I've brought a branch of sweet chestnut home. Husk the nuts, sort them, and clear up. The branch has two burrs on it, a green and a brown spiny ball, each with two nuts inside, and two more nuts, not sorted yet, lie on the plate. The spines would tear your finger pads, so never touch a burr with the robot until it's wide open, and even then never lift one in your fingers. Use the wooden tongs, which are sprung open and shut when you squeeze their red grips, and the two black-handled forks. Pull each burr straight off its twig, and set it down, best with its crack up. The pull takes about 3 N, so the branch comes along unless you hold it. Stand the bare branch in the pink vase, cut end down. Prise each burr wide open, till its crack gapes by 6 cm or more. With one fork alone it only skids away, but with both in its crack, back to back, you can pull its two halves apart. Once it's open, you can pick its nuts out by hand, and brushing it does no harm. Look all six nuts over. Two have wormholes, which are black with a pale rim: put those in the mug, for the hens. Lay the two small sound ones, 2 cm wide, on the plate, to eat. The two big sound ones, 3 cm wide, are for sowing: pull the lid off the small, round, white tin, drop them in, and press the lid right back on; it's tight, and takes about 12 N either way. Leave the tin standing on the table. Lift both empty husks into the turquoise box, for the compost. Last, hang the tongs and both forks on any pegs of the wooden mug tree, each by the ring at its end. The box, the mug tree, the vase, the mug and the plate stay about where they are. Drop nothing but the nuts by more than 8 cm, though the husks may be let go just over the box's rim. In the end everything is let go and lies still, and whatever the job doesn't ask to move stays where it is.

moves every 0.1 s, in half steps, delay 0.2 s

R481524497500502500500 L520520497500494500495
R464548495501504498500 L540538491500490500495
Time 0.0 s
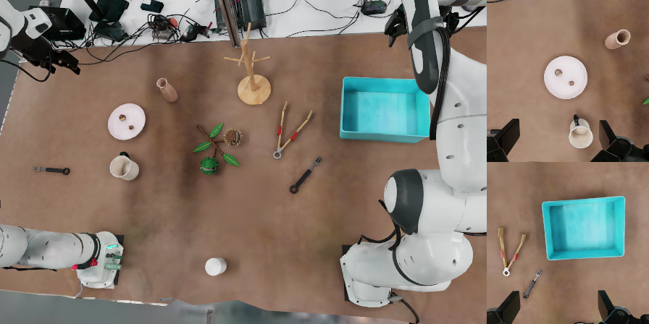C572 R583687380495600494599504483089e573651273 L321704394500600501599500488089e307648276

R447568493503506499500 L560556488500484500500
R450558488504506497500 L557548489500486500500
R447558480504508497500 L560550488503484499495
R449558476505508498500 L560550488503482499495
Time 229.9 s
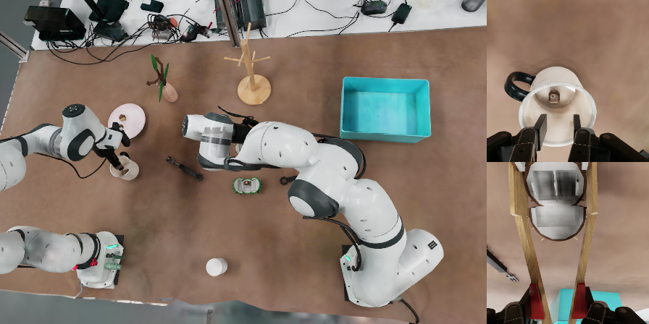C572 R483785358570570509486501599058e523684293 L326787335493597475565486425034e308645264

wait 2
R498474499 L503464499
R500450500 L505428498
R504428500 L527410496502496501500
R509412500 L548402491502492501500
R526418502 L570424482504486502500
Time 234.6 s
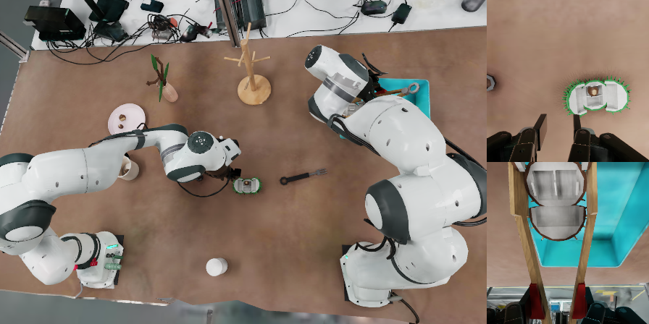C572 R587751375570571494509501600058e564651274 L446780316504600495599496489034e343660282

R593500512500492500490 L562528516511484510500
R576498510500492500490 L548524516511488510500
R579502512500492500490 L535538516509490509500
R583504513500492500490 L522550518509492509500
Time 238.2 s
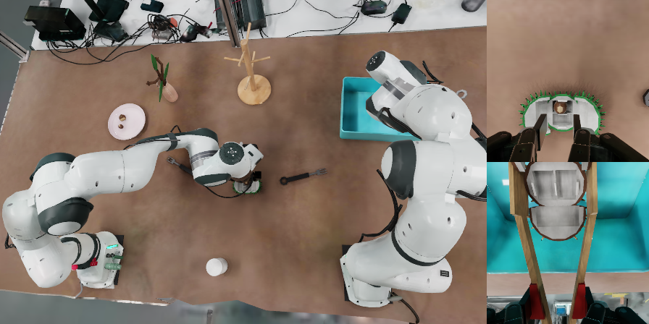C572 R634778381569571489514502599058e577662290 L460793317499600501600501499034e358673286

R510504512503494499490
R510504512503494499490
R510504512503494499490
R510504512503494499490
R509504509501494498490
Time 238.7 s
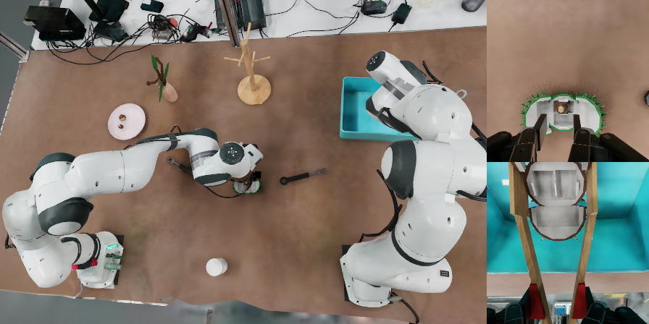C572 R635778381569571490514501599058e577662291 L459793317499600501600501499034e358673286

R505504507
hold
hold
hold
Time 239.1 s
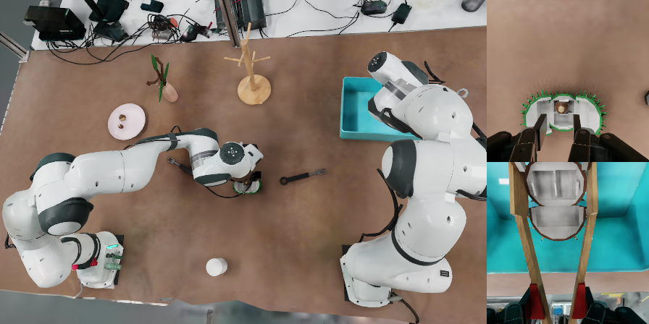C572 R636779382570571491512501599058e577662291 L459793317499600501600501499034e358673286

R498498504
hold
hold
hold
hold
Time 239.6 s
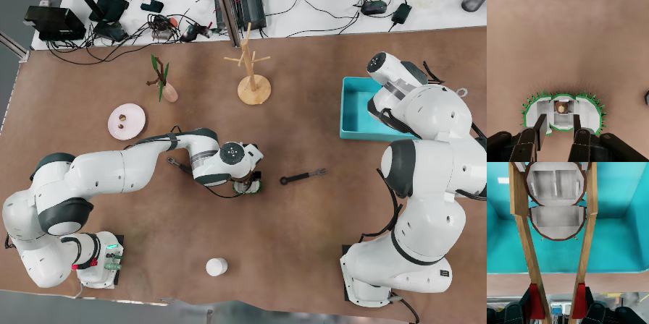C572 R636779382570571492511501599058e577662291 L459793317499600501600501499034e358673286

hold
R501500498500500500515
R500500500500500500515
R498500499500500500515
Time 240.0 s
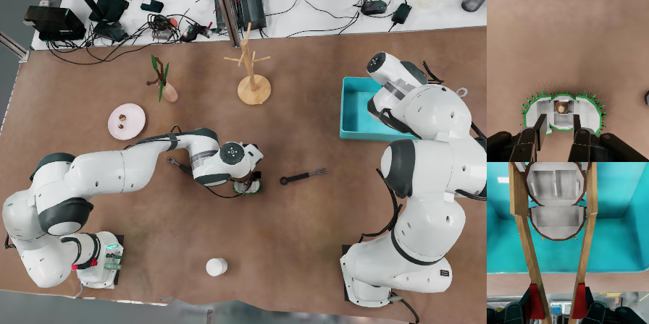C572 R636779382570571492511501599058e577662291 L459793317499600501600501499034e358673286

R498500499500500500507
hold
hold
hold
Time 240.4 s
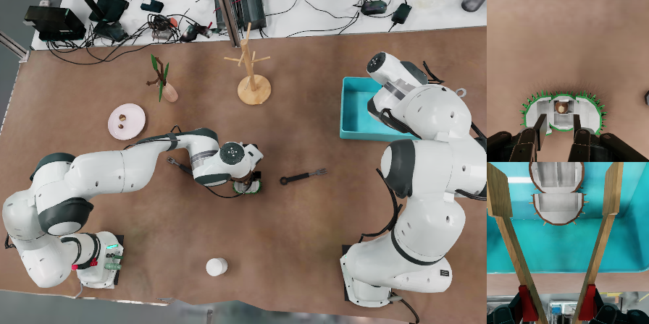C572 R636779383570571492511501599073e577662291 L459793317499600501600501499034e358673286

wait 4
R501470498 L500510500
R501440498 L500520500
R499442497 L501520498
R500420491 L503526499
R497412483 L504530500
R497426480 L506526501
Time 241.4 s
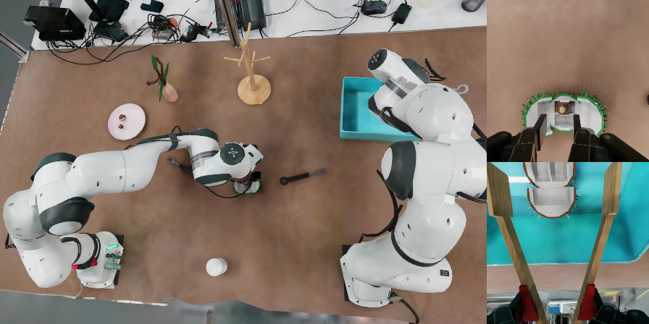C572 R636773385571571494510498599073e577660289 L459795316498600500600502499034e358674286

R491428478494502504500 L508526502
R490436477494502504500 L512524504
R487442478494504504500 L512522504501500494500
R487448478493504505500 L513520505501500494500
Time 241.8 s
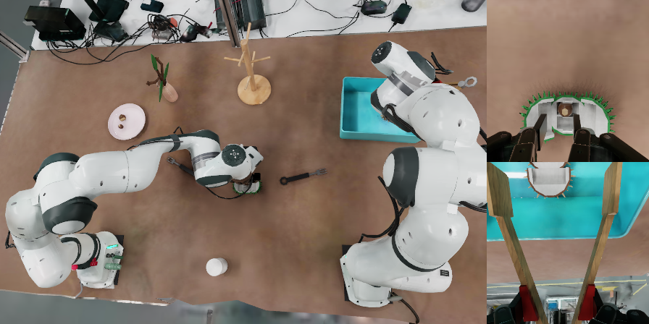C572 R637763385572570495509497600073e576657285 L458798316496600500600504499034e359675286

R487464478493504505500 L513516505501500494500
R489476478493504505500 L512520504501500494500
R489488478493504505500 L512524504501500494500
R488492480493504505500 L512526504
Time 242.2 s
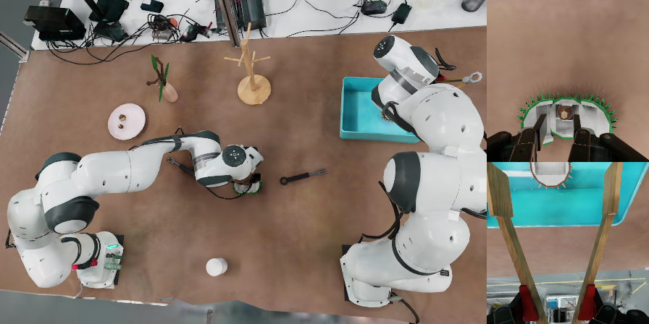C572 R637757385572570495509497600073e575656282 L458799316497600500600503499034e359676287

R488492480493504505500 L510528503
R488492480493504505500 L511528501
R488492480493504505500 L513528502
R488492480493504505500 L513524502
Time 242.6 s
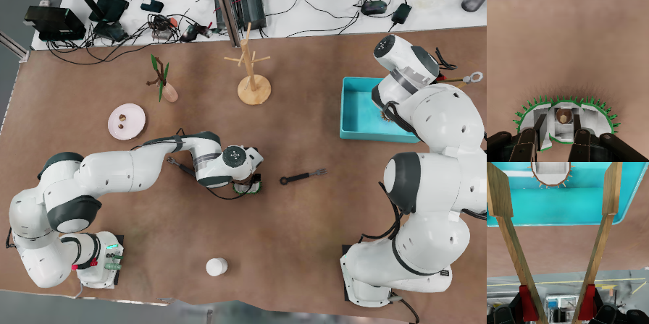C572 R637757385572570495509498600073e575656282 L458802316497600500600503499034e360677287

R489492486495502504500 L512516504
R492492489 L512510504
R496496494 L512506504
R498498495 L512506504
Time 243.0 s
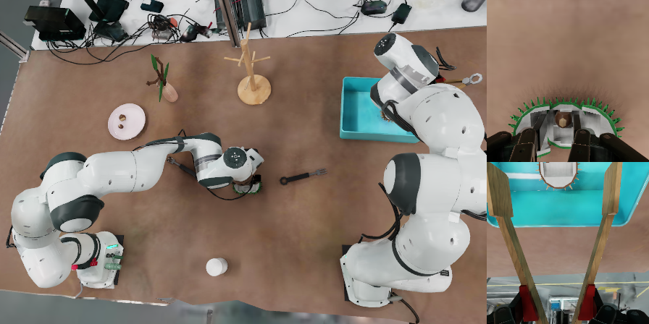C572 R636756383570571492511500599073e575655282 L458805316497600500600503499034e361678288

R499502493 L512506504
R499502493 L508506502
R498502495 L504506500
R498502495 L503504499
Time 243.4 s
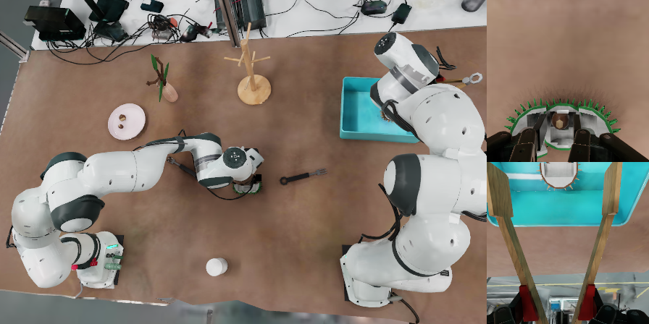C572 R636756383570571492510500599073e575655281 L459805317498600500600502499034e361678288

R498502495
R501502494
R501502494
R500502496
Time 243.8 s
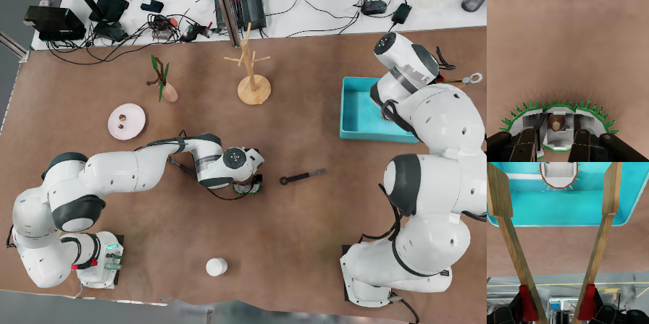C572 R636756383570571492511500599073e575655281 L460806316499600500600501499034e361679288

R500502496
R500502496
R500502496
R500502496
R500502496
R500502496 L497498501500500500467
R500502496 L497498501500500500467
R500500496 L497498501500500500471
R500500496 L498498499500500500480
L498498499500500500482
